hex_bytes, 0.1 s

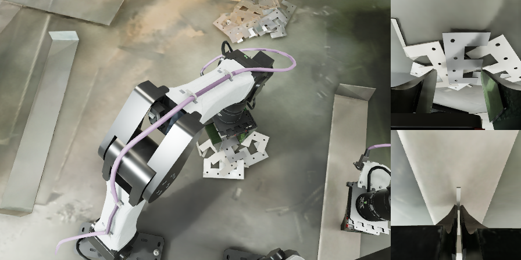R 350 673 5, 1 100 0, 97 -1 -26, 3. L 84 669 207, -6 99 -9, 92 10 39, 62. Camera 696, 0 94 34, 100 0 0

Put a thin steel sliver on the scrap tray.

8008008088037F67FBFFF80080080080080080048A
